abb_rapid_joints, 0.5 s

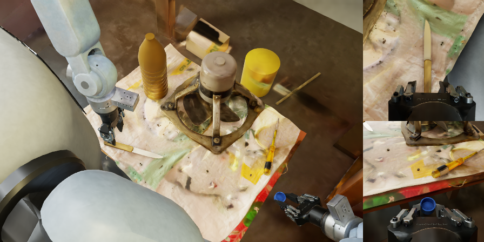R joints -27 46 -32 35 27 29 -58, 437 -326 2, 17 69 -71, 97 -24 0, 30. L joints -31 -68 123 -111 -100 25 -24, 262 155 65, 1 0 -100, -93 -36 -1, 48. Camera 10 -300 959, 40 33 -86, 63 -77 0
T_ROB_R: MoveAbsJ [-27.4,46.0,-31.7,35.2,26.9,29.3,-58.3], vmax, fine, tool0;
T_ROB_R: g_MoveTo 29.8;
T_ROB_L: MoveAbsJ [-31.3,-67.7,123.2,-110.9,-99.7,24.9,-24.1], vmax, fine, tool0;
T_ROB_L: g_MoveTo 48.1;

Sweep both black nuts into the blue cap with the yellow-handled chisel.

T_ROB_R: MoveAbsJ [-27.2,46.4,-31.8,34.6,26.6,29.6,-58.1], vmax, fine, tool0;
T_ROB_R: g_MoveTo 22.7;
T_ROB_L: MoveAbsJ [-31.7,-68.1,123.7,-110.9,-100.0,24.3,-24.0], vmax, fine, tool0;
T_ROB_L: g_MoveTo 48.3;
